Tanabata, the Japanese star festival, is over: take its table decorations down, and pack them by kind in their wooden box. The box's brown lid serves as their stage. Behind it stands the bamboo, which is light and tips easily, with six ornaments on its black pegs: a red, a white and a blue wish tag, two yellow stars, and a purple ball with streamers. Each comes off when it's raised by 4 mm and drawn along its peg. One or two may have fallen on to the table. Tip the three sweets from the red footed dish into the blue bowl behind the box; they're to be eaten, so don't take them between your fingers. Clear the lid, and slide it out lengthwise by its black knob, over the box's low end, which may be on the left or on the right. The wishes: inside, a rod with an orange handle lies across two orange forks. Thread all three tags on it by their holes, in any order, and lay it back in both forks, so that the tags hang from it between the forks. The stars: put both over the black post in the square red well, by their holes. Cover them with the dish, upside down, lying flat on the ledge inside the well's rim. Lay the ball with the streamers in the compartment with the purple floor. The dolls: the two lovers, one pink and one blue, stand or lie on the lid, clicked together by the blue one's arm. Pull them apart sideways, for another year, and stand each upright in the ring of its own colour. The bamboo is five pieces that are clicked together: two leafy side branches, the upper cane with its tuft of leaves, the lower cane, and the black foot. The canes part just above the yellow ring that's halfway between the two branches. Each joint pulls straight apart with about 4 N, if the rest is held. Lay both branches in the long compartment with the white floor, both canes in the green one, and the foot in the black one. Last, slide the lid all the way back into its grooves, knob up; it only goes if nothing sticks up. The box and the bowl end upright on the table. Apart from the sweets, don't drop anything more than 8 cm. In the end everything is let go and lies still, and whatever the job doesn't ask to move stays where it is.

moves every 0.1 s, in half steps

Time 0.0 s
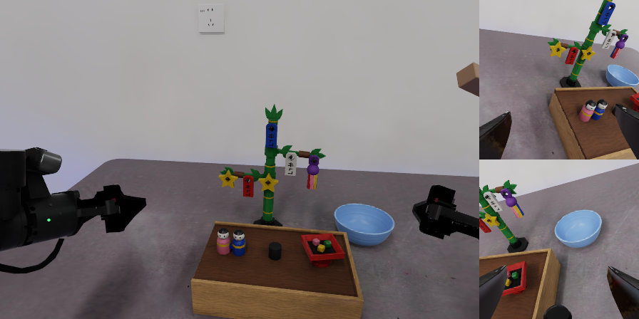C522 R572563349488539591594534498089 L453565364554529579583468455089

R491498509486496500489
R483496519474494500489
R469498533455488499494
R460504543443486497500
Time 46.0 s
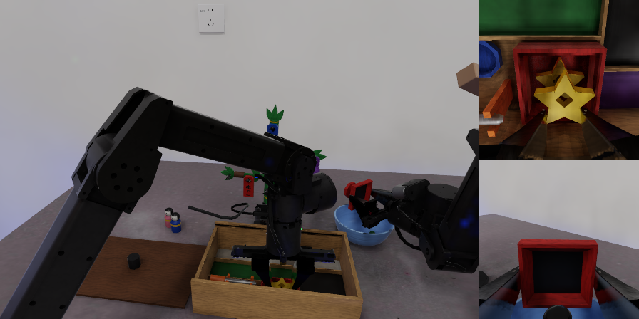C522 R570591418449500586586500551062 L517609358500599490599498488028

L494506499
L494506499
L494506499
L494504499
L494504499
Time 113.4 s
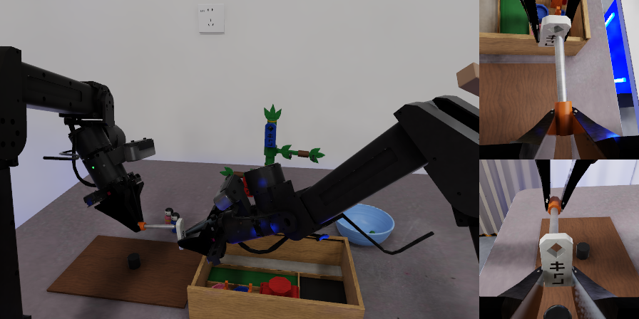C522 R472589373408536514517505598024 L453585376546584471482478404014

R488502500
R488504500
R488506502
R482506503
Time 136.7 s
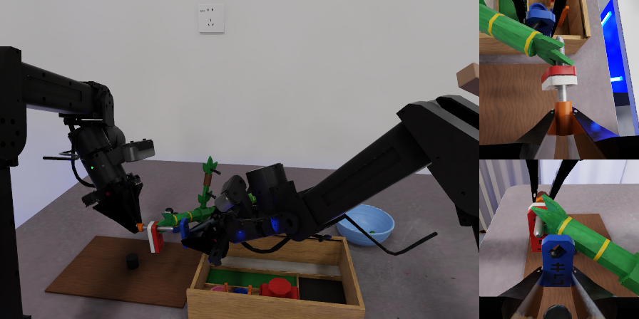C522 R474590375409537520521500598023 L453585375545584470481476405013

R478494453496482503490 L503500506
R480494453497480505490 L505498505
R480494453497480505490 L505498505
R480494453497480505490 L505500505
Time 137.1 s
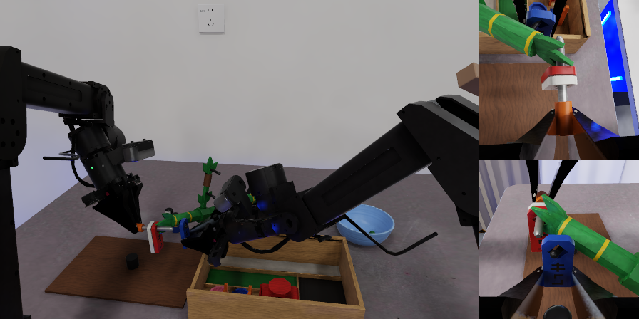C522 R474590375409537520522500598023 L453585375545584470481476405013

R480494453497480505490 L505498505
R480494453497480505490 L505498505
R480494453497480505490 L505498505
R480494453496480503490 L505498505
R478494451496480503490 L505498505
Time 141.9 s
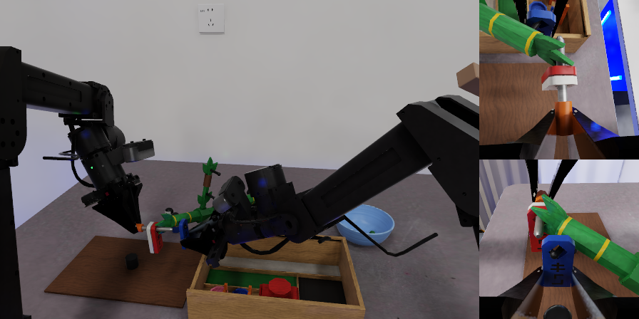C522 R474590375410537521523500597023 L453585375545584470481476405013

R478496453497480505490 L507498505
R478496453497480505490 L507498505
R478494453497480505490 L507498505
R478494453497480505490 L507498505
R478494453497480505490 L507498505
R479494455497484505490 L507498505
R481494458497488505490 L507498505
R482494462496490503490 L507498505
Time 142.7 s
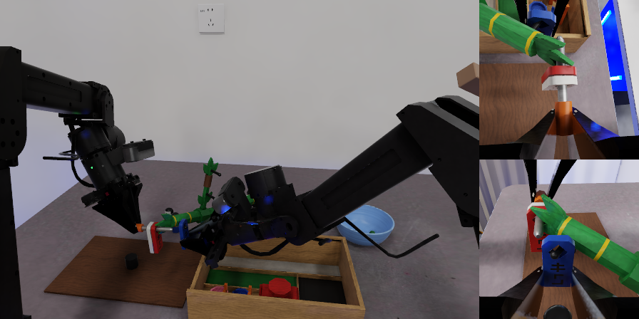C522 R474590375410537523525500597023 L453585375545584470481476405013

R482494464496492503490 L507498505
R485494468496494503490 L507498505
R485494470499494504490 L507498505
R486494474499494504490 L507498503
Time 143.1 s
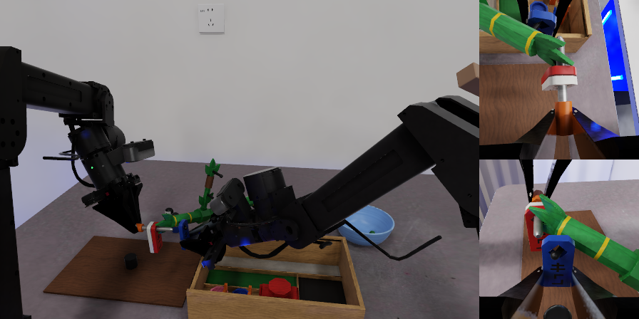C522 R474590375411537527529501596023 L453585376545584470481476405013

R488492478499496504490 L507498503
R489492480498498502490 L505498503
R489492482500498502490 L504498501
R489492484500500502490
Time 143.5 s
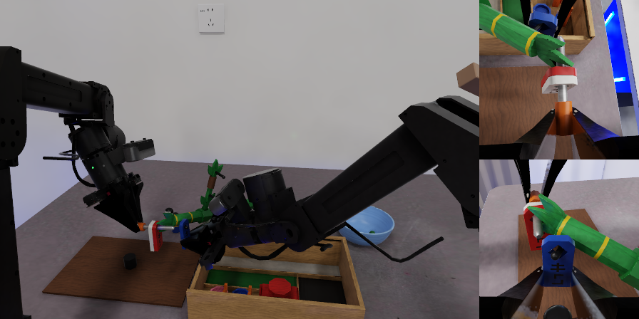C522 R474590375412537531533501594023 L453585376546584471481478404013

R490492485501500504490
R492492487501502504490
R492492489500502502490 L499500496
R492492491500504502490 L497500496
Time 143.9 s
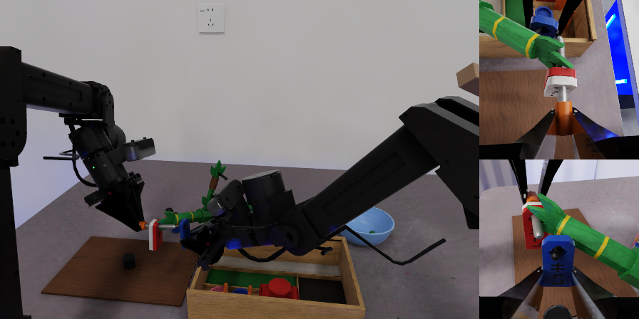C522 R474590376414537535538501593023 L454585377547584472482478404013

R495492493500504502490 L497500494
R495492493 L495500495
R495492493 L495502497
R495492493 L495502497
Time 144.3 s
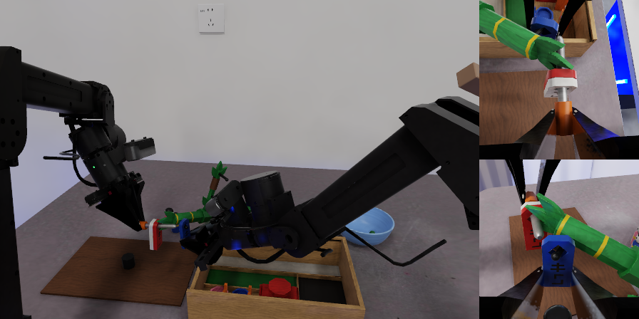C522 R474590376415537536540501592023 L454585377547584472482478404013

R495492493 L495502497
R495492493 L495502497
R495492493 L495502497
R495492493 L495502497
R497492492 L495502497
R497492494 L498502498
R497492494
R497492494
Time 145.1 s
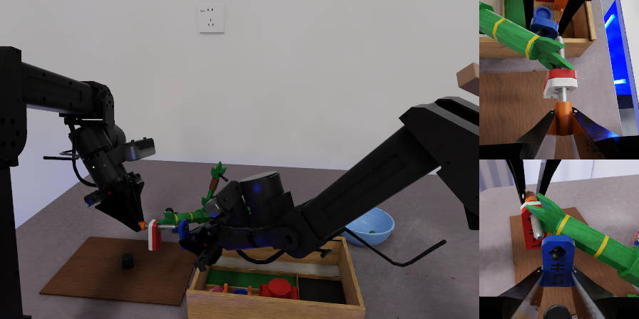C522 R473590375414537536539501592023 L454585376547583471482477404013

R497492496 L489502494
R497492496 L479502485
R498490498 L473500482
R500492500 L471500482
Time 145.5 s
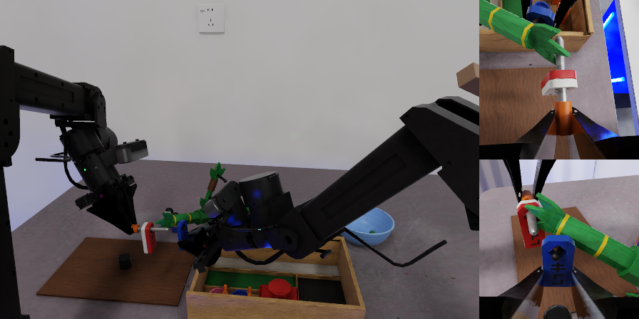C522 R473590374414537535539501592023 L450585375547584472483478404013

R500494502 L458508493499502504490
R501496504 L444516505497502509490
R500496502 L431530525498502511490
R502496502 L424540541500502512490
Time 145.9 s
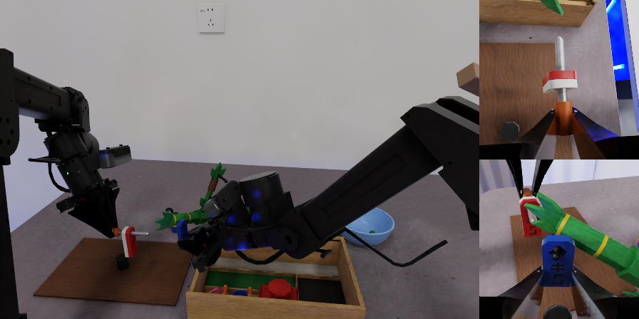C522 R473590374414537535539501592023 L439589378544585472485476404013

R502496502 L438550555505504507490
L454554564511504502490
L467558572512504500490
L469558574514504498490
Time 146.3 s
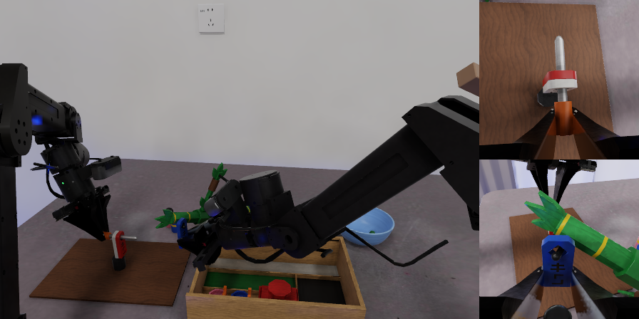C522 R473589374414536535538501592023 L430600391542588477485482403014

L474552555514504498490
L477544536514502498490
L476536500513504504490
L474532464507506507490
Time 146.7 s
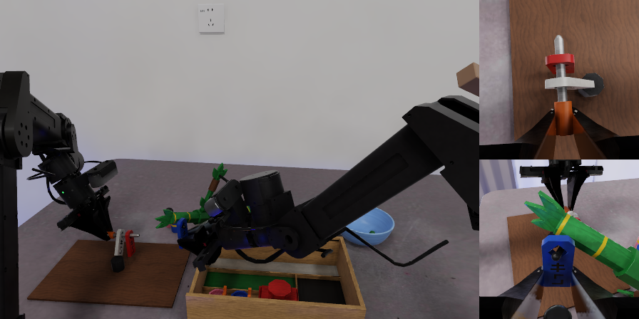C522 R473589374414536535538501592023 L429606397548587488486494401014

L470526440502508512490
L481512446507504505490
R501502504 L489504457510504500490
R501502504 L491506455510504500490
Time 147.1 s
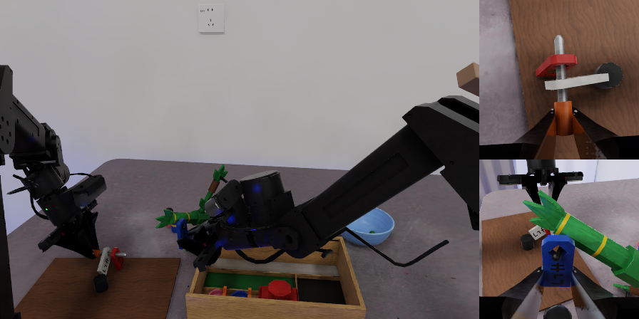C522 R473589374413536535538501593023 L425609387545589492485498401014

R501502504 L493512459506502501490
R501502504 L492518461
R501502504 L490524463496504503490
R501502504 L485530458493506507490
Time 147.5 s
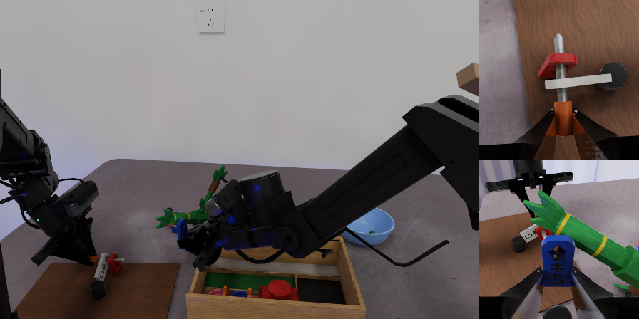C522 R473589374413536535538501593023 L426610384549587498487505401014

R501500504 L485534458491506509490
R501502504 L481536458490506512490
R501502504 L480536463488506514490
R503502504 L480536465488508514490
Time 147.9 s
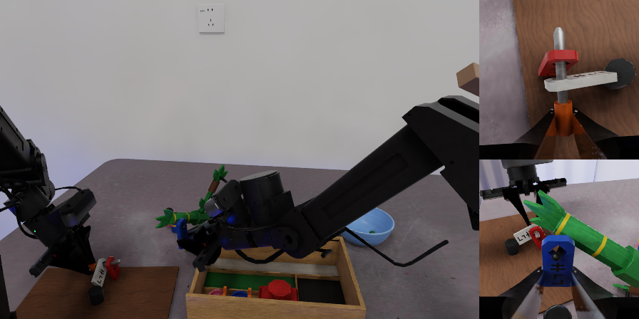C522 R473589374414536535538501593023 L426613381551586499487506401014

L481530469488508516490
L481526469488508514490
L483520470488506514490
L483518472488506514490
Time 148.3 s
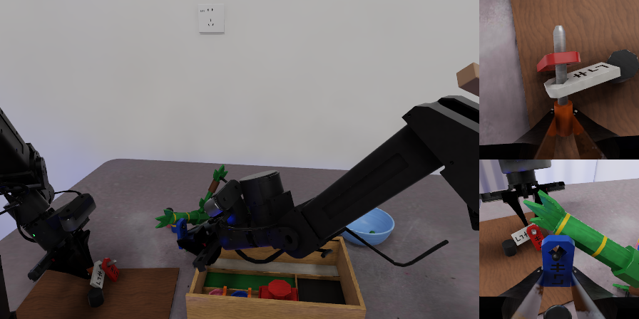C522 R473589374414536535538501593023 L425614380549587498486506401014

L486516474488506512490
L488514476488506512490
L488514476489506510490
L490514475489504510490
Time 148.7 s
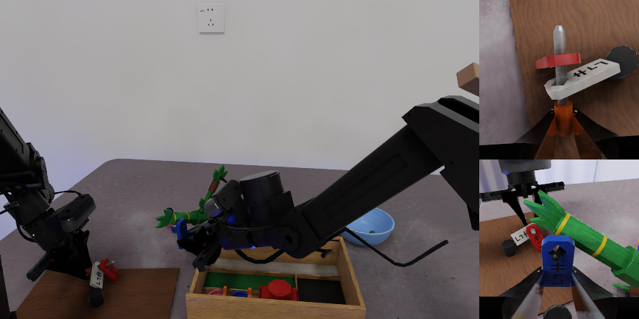C522 R473589374414536535538501593023 L424615380548588498486505401014

L490514477489504510490
L492512477489504508490
L498506486494502503490
L504498497
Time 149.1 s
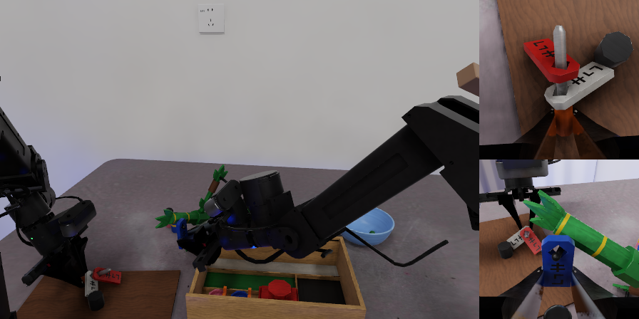C522 R473589374414536535538501593023 L423616377544590492484500401014

hold
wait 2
L502498500500500498514
L502498502500500498512
L502498502500500498509
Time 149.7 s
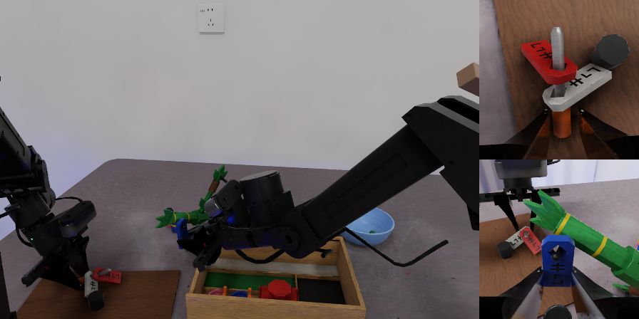C522 R473589374414536535538501593023 L423616376544589491484499401024

L501498504
L501498506
L501498504
L492482503
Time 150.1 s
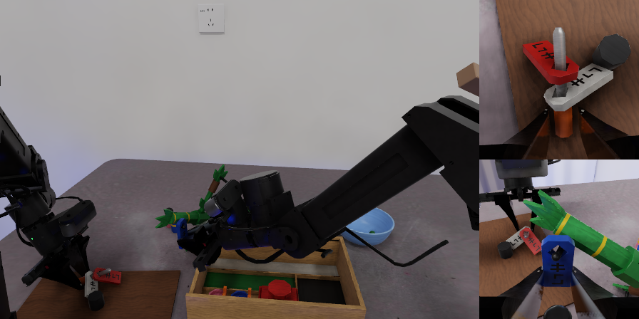C522 R473589374414536535538501593023 L423616377545589492484499401024

L485466505
L480454503
L482448501
L502430512506508499500
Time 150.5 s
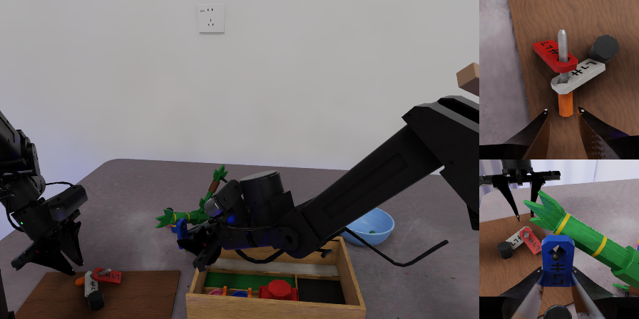C522 R473589374414536535538501593023 L420607379545589493483500401024

L520412523512516496500
L560418543521532491518
L590434554526542486518
L610442555529548481510
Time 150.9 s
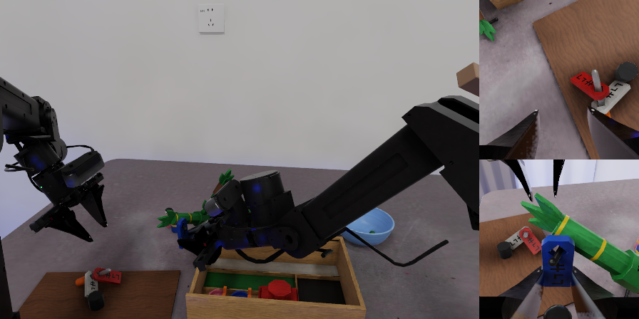C522 R473589374414536535538501592023 L432593388549587496463517409041

L611444549529546481500
L616444538529546479500
L619444532529548477500
L619460537530552475500
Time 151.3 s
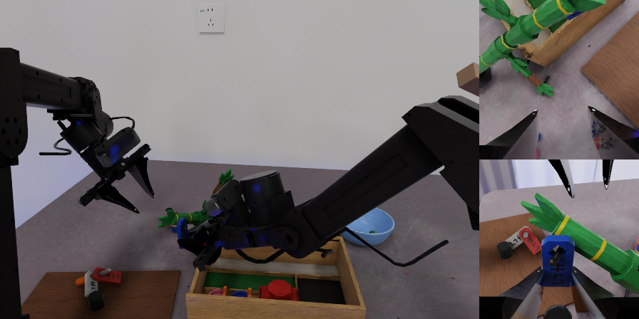C522 R473589374414536535538501592023 L455582396559580495440540430042

L619476546532554475500
L611510561534556472500
L605532572538556472500
L596552568538552472500
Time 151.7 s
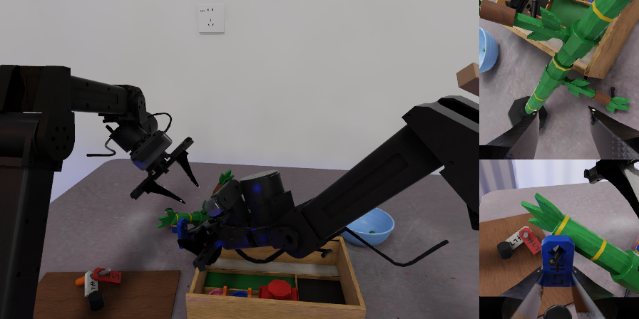C522 R473589374414536535538501592023 L477585408570571488430563465042

L595558560538550470500
L583554547534544472500
L572550535529536477500
L552536522521526482500
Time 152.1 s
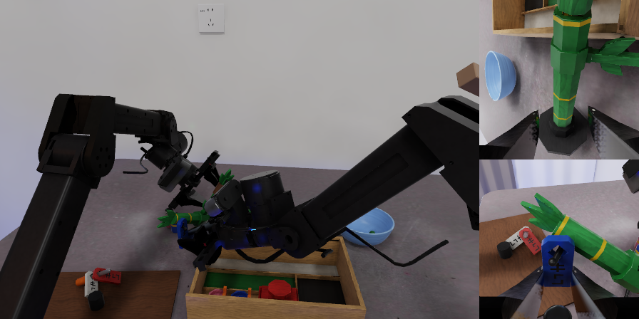C522 R473589374414536535538501592023 L492595416577561481437578497042

L539530514516518487500
L518518509509510492500
L507508507506504497500
L501502504
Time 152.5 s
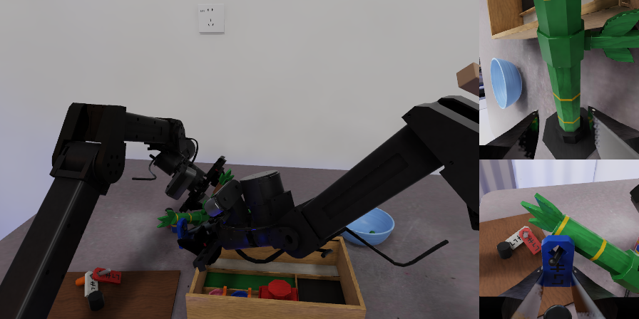C522 R473589374414536535538501592023 L496597417578559479441581506042

hold
L498504502
L498504502
hold
hold
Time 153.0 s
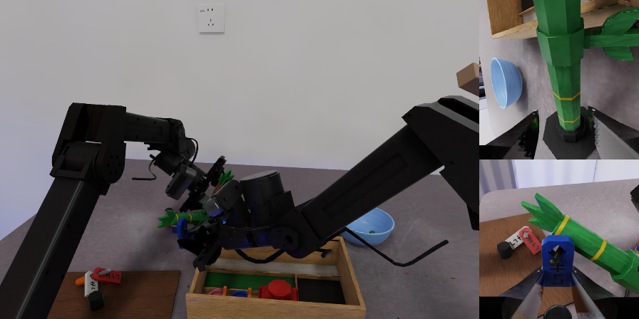C522 R473589374414536535538501592023 L496597417578559479441581506042

hold
L502506500501500508500
L506510501505502517500
L510514500508502523500
L512514496508502523500
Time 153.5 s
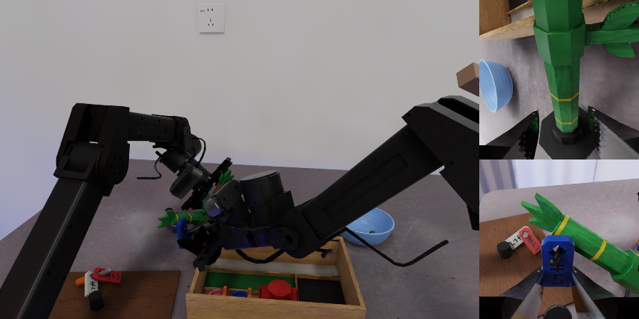C522 R473589374414536535538501592023 L497599417573565480435576510042

L512518496505502517500
L514516500504500510500
L518518499
L518522497
